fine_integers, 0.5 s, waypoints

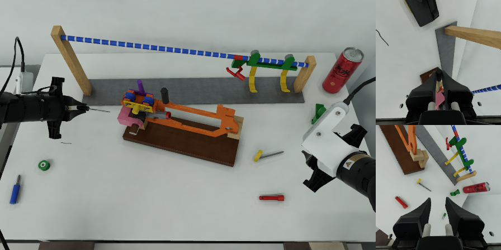R 246 -260 174, 66 10 -75, 62 -63 47, 30. L 389 285 111, 51 -41 -76, 78 -14 60, 11. Camera -4 -7 705, 50 2 -87, 1 -100 -1
24609,-26044,17450,24537,12285,9972,3048,38928,28542,11147,19494,14687,2273,1095

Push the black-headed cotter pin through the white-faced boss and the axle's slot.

24610,-26045,17450,24523,12286,9979,3094,42301,25473,12301,19183,13177,3616,0
